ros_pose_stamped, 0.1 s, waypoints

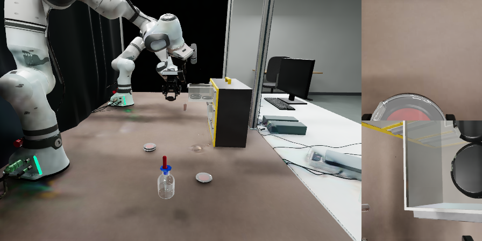R 536 -76 323, 21 56 -80, -1 -82 -58, 80. L 437 164 153, -2 -67 -75, -100 3 -1, 62. Camera 557 -1227 462, -3 95 -32, 100 4 1
right_pose: {position: {x: 0.5357, y: -0.0759, z: 0.3234}, orientation: {x: -0.948, y: 0.039, z: -0.098, w: 0.301}}
right_gripper: {position: 0.0804}
left_pose: {position: {x: 0.4369, y: 0.1642, z: 0.1535}, orientation: {x: 0.650, y: -0.671, z: 0.250, w: 0.254}}
left_gripper: {position: 0.0618}

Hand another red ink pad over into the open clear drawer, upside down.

right_pose: {position: {x: 0.5003, y: -0.0672, z: 0.3184}, orientation: {x: -0.893, y: 0.051, z: -0.097, w: 0.436}}
right_gripper: {position: 0.0802}
left_pose: {position: {x: 0.4384, y: 0.1242, z: 0.2035}, orientation: {x: 0.602, y: -0.625, z: 0.347, w: 0.355}}
left_gripper: {position: 0.0214}
